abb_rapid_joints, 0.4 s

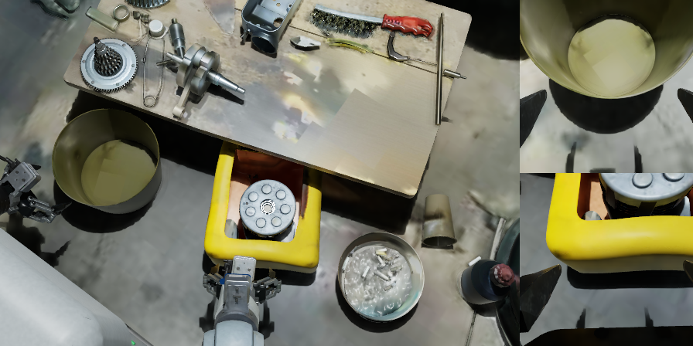R joints -94 50 9 118 23 -37 4, 275 -155 176, 48 29 -83, 52 -86 0, 101. L joints 123 -37 -18 -123 -40 9 -25, 186 255 195, 58 -13 -81, -21 -98 0, 101. Camera 155 -278 1476, 22 16 -96, 58 -82 0
T_ROB_R: MoveAbsJ [-94.2,49.9,9.2,117.7,22.6,-37.2,3.7], vmax, fine, tool0;
T_ROB_R: g_MoveTo 101.4;
T_ROB_L: MoveAbsJ [123.3,-36.8,-17.7,-122.9,-39.8,8.7,-25.3], vmax, fine, tool0;
T_ROB_L: g_MoveTo 101.4;

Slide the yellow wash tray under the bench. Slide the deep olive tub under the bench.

T_ROB_R: MoveAbsJ [-93.0,50.8,7.1,112.2,20.9,-31.6,2.8], vmax, fine, tool0;
T_ROB_L: MoveAbsJ [119.0,-38.8,-14.8,-118.6,-38.6,8.8,-23.2], vmax, fine, tool0;
